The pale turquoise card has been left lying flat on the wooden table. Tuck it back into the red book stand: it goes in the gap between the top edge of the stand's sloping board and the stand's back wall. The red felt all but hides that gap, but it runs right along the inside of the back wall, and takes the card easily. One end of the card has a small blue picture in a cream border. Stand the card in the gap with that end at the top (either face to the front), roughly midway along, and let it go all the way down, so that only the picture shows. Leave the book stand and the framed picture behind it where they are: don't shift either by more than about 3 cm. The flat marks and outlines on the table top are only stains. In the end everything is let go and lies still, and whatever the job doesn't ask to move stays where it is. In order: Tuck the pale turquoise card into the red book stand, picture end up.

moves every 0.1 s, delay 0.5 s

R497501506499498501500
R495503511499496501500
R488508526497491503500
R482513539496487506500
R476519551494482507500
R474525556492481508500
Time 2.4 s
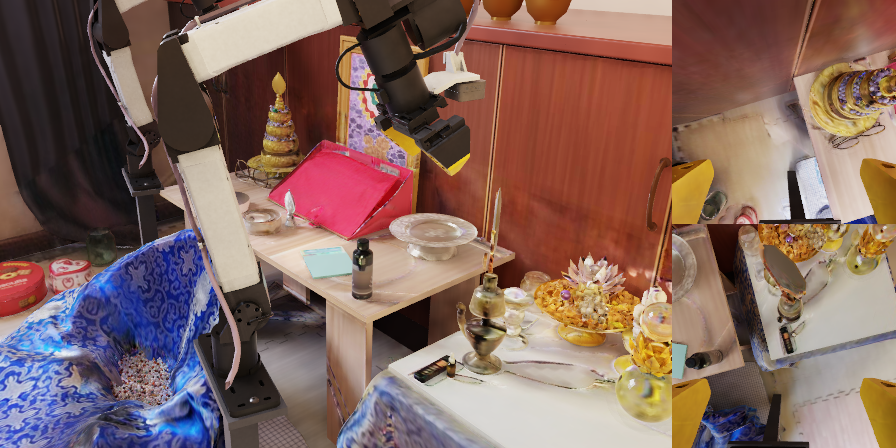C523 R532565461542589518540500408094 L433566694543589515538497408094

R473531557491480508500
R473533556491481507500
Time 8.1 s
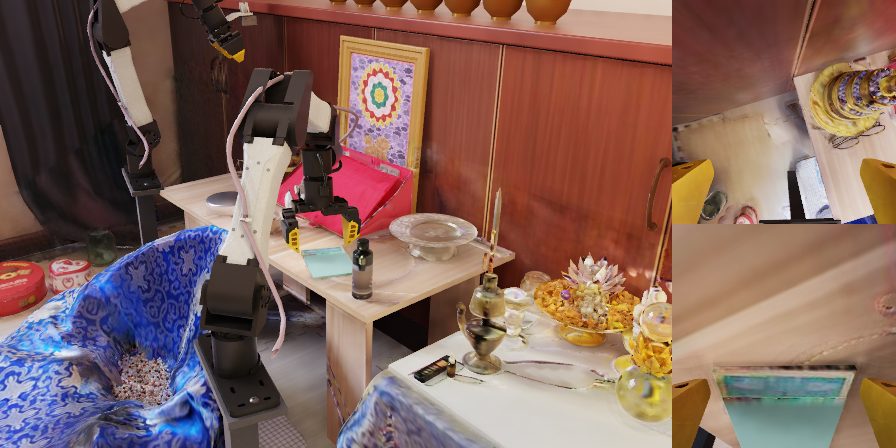C523 R491637545505599490597498525094 L433566694543589515538497408094

R499509498497500501500
R499509498497500501500
R499509498
R499509499
R500508499
R500506500
R500502501
R500502501
R500502501
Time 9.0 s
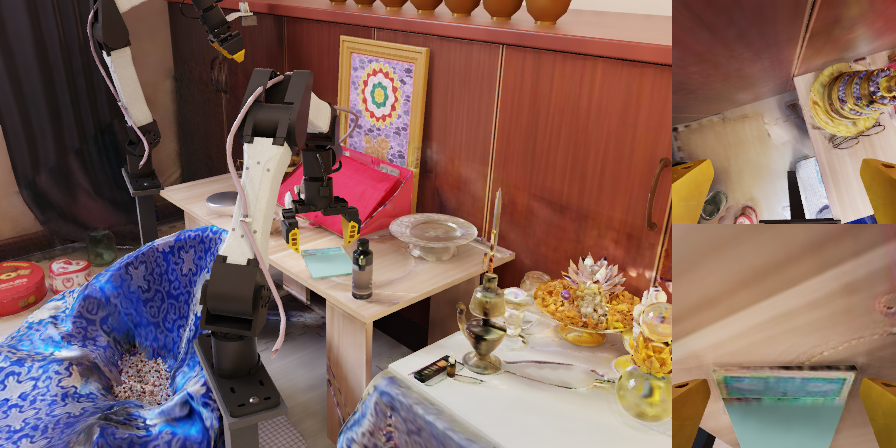C523 R491637544504599489597498525094 L433566694543589515538497408094

R500502501
hold
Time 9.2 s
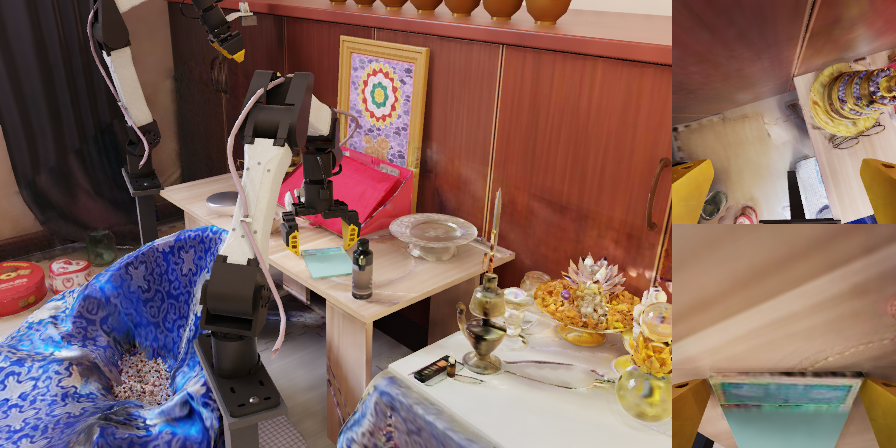C523 R491638544504599488597499525094 L433566694543589515538497408094

hold
hold
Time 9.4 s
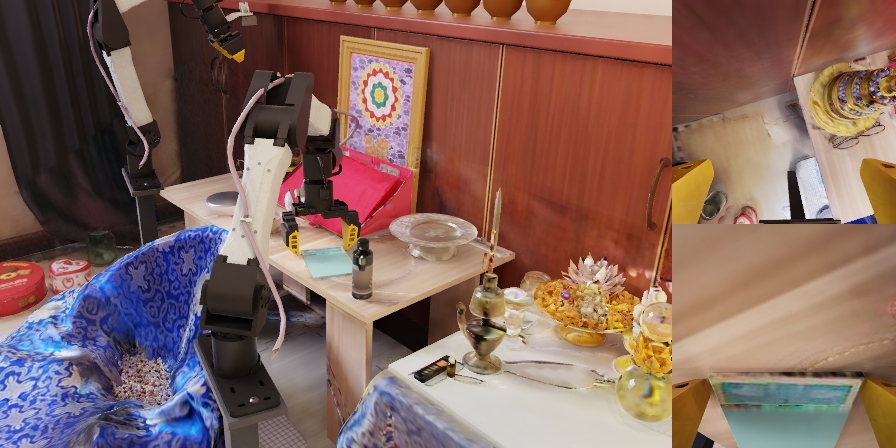C523 R491638544504599488597499525094 L433566694543589515538497408094

hold
hold
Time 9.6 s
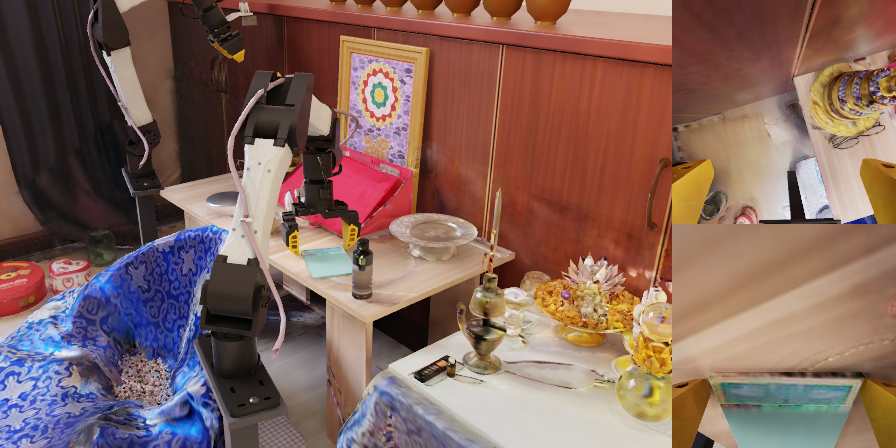C523 R491638544504599488597499525094 L433566694543589515538497408094

hold
R500502499
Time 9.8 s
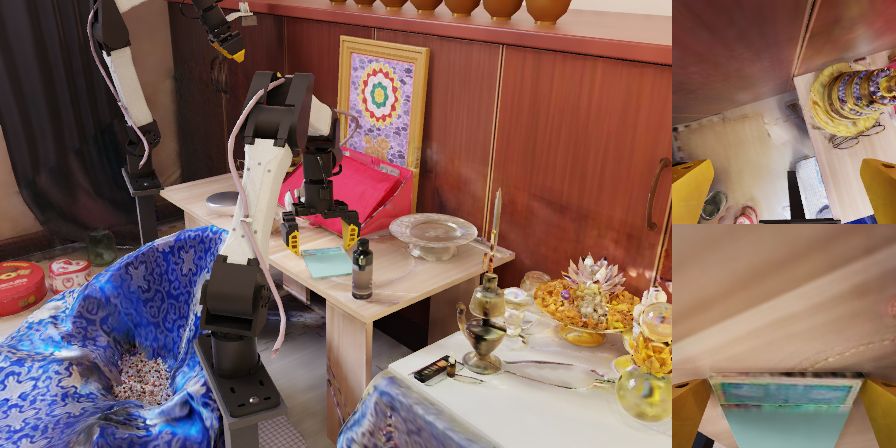C523 R491638544504599487597499525094 L433566694543589515538497408094

R500503499
R499503499500500500493
R499502499500500500493
R500502499499500500486
R501502498499500500486
R501502498499500500486
R500502498499500500493
R500502498499500500493
